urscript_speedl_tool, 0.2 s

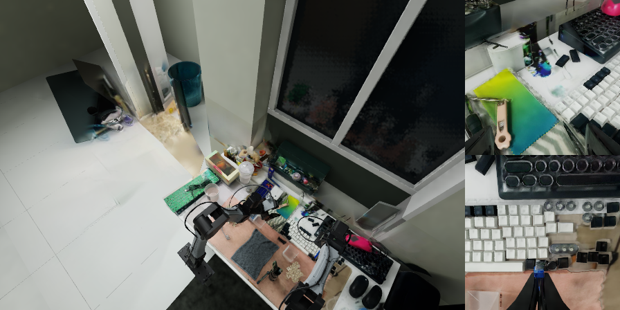R 446 1154 302, 23 95 23, 74 -2 -68, 5. L 240 1192 497, 92 37 14, 15 0 -99, 64. Camera 1301, 0 81 59, 100 0 0

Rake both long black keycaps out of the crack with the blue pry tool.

speedl(in_tool([-0.114, 0.043, 0.008, -0.02, -0.43, 0.10]), a=5) # right
rq_move(255) # right
speedl(in_tool([0.000, 0.000, 0.000, 0.00, 0.00, 0.00]), a=5) # left
rq_move(91) # left
